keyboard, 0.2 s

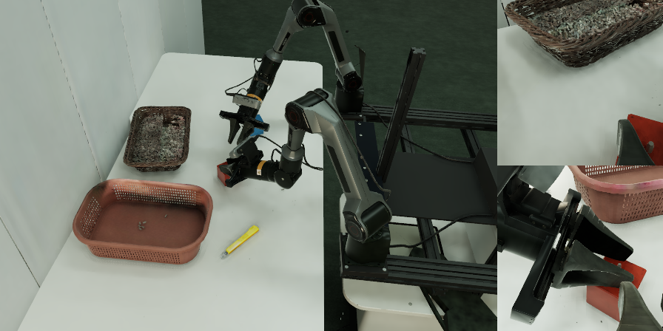R -34 860 1025, -38 44 -81, -91 0 42, 22. L -58 904 961, -76 36 53, 58 0 82, 30. Camera 968, 1 69 73, 100 -1 0

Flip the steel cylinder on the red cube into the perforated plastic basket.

R> a1 r3 s3 k1 q1 L> f2
